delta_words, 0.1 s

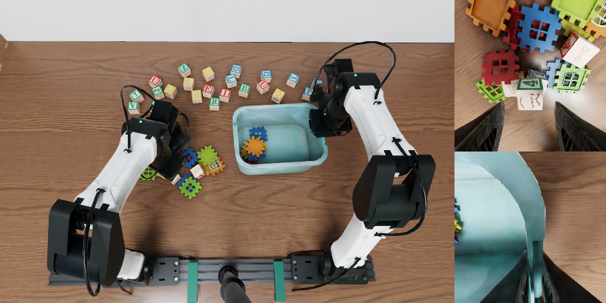R 278 790 346, -1 100 -2, 100 1 7, 13. L -152 808 248, 0 100 1, 85 1 -52, 53. Camera 893, 2 94 35, 100 -2 0

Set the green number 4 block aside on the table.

R right 0 tipaway 0 close 7 L left 1 down 25 near 2 tipnear 2 ccw 1 open 1
